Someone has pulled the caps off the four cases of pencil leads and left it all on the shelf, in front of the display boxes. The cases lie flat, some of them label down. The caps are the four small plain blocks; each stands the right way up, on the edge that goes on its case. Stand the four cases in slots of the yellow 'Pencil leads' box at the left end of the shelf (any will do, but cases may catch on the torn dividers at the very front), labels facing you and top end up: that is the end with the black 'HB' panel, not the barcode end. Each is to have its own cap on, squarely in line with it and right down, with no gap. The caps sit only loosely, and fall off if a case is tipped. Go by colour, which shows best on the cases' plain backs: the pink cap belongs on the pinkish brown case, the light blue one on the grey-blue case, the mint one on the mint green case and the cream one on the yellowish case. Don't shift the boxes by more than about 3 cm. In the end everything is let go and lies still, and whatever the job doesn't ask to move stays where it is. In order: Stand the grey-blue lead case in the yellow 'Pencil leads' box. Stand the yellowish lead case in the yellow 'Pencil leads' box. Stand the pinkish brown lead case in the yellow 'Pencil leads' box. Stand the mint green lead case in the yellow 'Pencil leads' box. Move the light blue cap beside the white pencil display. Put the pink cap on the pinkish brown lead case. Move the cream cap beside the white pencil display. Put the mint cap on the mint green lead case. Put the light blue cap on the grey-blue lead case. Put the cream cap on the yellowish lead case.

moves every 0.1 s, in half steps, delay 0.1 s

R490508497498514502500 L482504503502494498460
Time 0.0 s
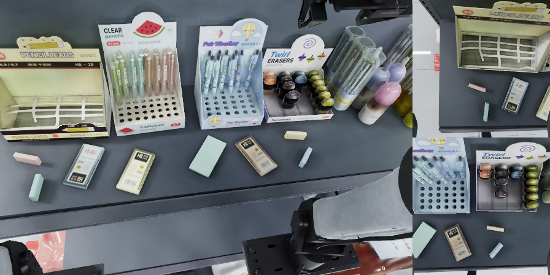C555 R557563353493589546599500516098 L423566329495590543598496519098

R480516494498528502500 L464508503504488494460
R445534486496532506500 L444514501504480494467
R422542478495534508500 L436520503505476492487
R396548472495530508500 L447518506503482492493
R384552471495530508500 L461514507502488494500
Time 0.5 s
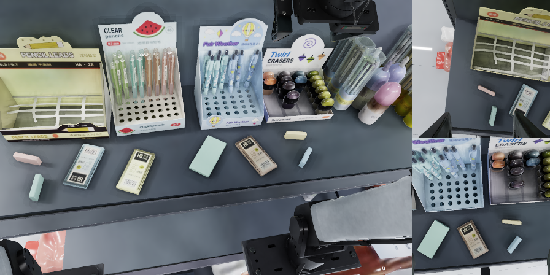C555 R546570350495591541600502508098 L414568328491590544595495530047

R378558470493528507470 L481506507504494494500
R376564470491528507470 L494502505
R378570474488530505484 L500502504
R376574474488528505500 L502502502
R376572472488528503500 L502502502
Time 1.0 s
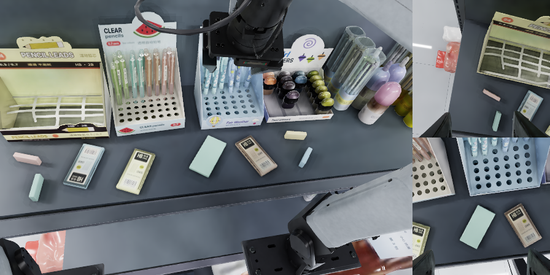C555 R517583342494594533600505503069 L410570329490589544594493534047

R376572468488526503500
R376570468488526501500
R374564472490526501500
R370556473492526503500
R370554469490524503500
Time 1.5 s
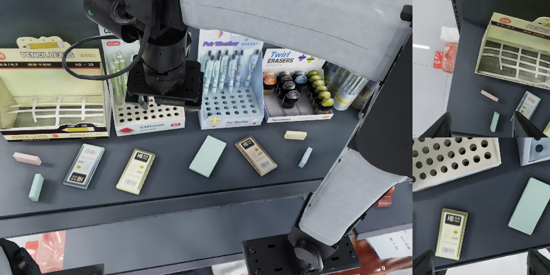C555 R490600334498597523600503494069 L410570329492589545594491534047

R374558466488522501500
R375560464486518499500
R386558465486516497500
R399556464486514495500
R425546466489512493500
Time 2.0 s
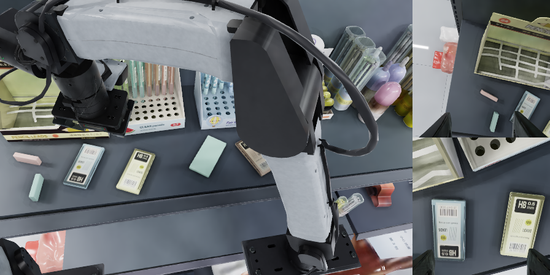C555 R462613330497598518599505485069 L410570329492589545594491534047

R442538469489510491500
R468526475491506491500
R484520481493504489500
R505514482493504489500
R511508485495502490500
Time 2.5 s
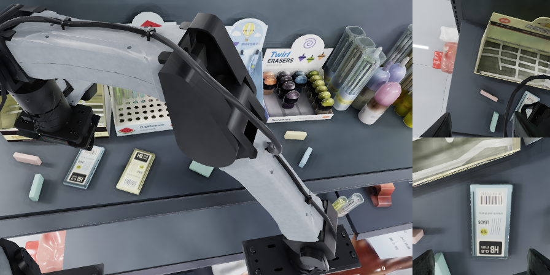C555 R448619327496599514598506481069 L410570329492589545594491534047

R517508485495502490500
R515508485495500490500
R515508485495500490500
R515508487495500490500
R513506489497500490500
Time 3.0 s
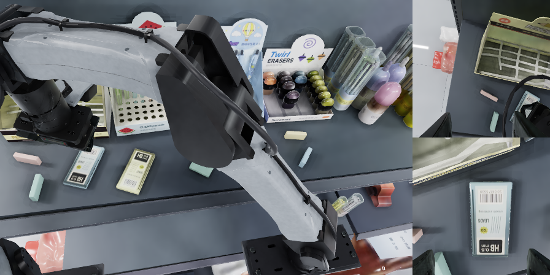C555 R449619326498599513598505480069 L410570329492589545594491534047

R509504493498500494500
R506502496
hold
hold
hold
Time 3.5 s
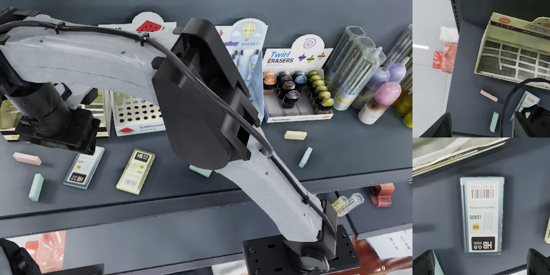C555 R450620325501599512598501480069 L410570329492589545594491534047

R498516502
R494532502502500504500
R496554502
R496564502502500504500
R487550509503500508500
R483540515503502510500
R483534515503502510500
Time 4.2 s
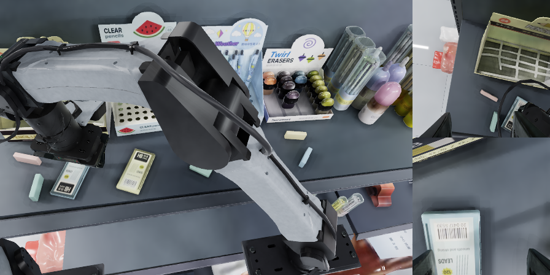C555 R452631324504599511598498480069 L410570329492589545594491534047

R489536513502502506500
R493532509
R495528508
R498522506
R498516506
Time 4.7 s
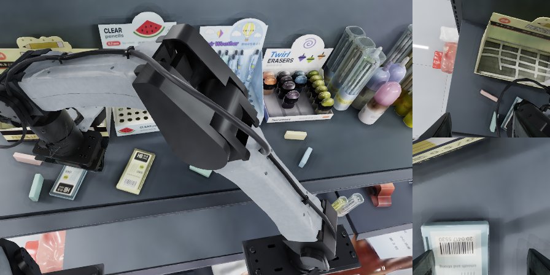C555 R451635325502599512598500480069 L410570329492589545594491534047

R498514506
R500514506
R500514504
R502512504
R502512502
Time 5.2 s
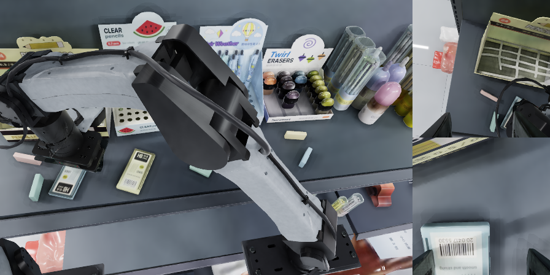C555 R450635325501599512598501480068 L410570329492589545594491534047

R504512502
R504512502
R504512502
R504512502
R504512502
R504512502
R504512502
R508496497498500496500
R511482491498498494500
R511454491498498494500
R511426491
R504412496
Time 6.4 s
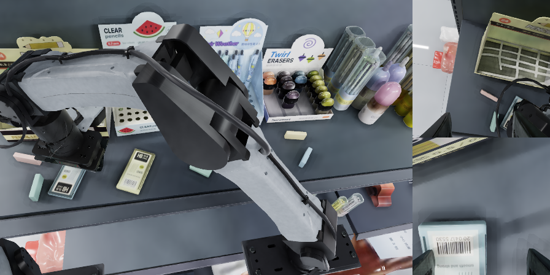C555 R451634325502599512598500480068 L410570329492589545594491534047

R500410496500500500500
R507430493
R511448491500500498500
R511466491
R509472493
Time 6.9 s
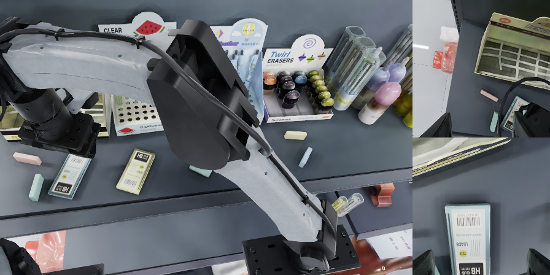C555 R450623325501599512598501480068 L410570329492589545594491534047

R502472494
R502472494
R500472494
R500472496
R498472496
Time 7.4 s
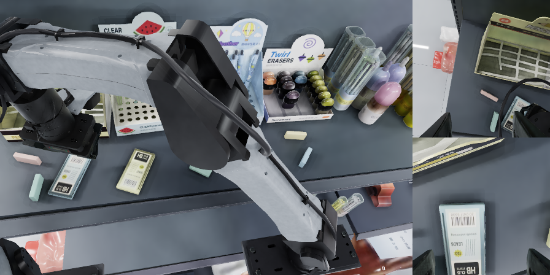C555 R450623325503599512598500480068 L410570329492589545594491534047

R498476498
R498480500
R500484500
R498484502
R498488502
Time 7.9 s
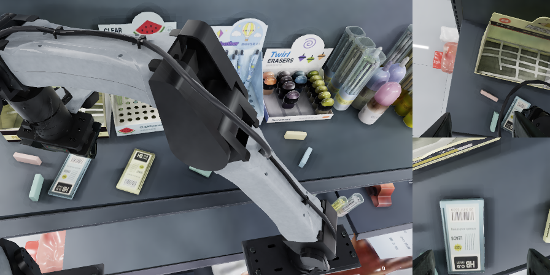C555 R450621324502599512598500480068 L410570329492589545594491534047

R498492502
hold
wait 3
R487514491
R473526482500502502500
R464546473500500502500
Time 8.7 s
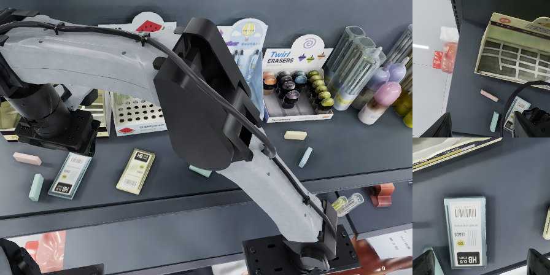C555 R450619323501599512598502480068 L410570329492589545594491534047

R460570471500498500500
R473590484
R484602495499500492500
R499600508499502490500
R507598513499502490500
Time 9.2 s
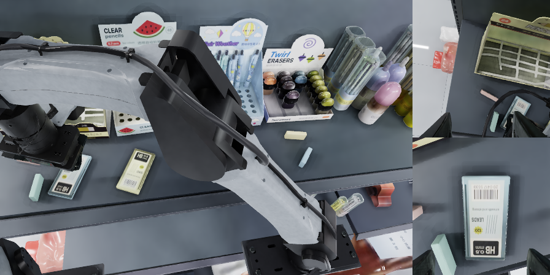C555 R444624319497599513598506482068 L410570329492589545594491534047

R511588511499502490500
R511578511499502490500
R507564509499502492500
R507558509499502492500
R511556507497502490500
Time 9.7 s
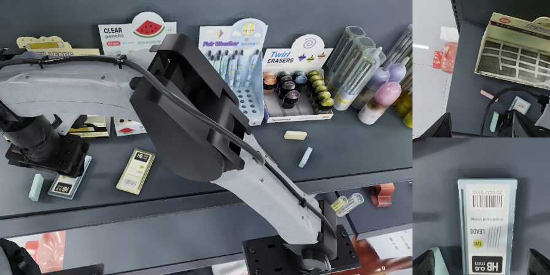C555 R443629319496599513598506482068 L410570329492589545594491534047

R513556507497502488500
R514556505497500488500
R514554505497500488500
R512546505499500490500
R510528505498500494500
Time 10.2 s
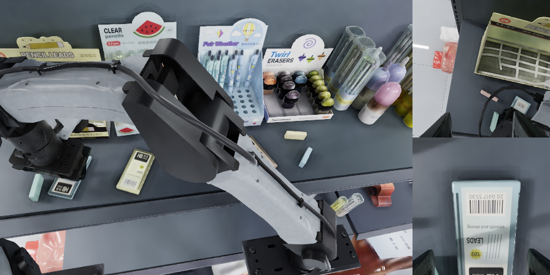C555 R444634319499599512598503482068 L410570329492589545594491534047

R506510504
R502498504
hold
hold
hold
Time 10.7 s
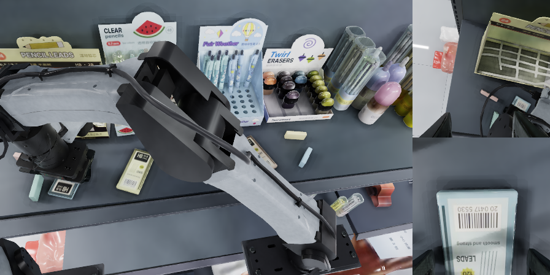C555 R445637319501599512598501481068 L410570329492589545594491534047

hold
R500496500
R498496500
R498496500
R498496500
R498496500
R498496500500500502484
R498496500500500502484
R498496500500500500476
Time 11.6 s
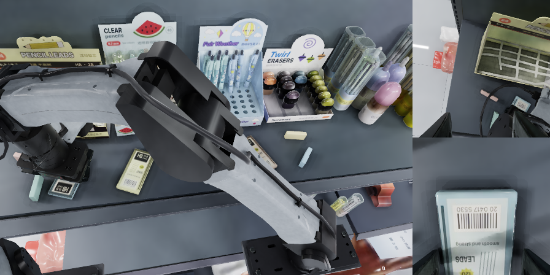C555 R445637319502599512598501482057 L410570329492589545594491534047

R498496500500500500484
R498496500500502502491
R498496500500502502491
R500496500500500500491
R506478496500502498490
R512458495498502496490
R495418492494506505490
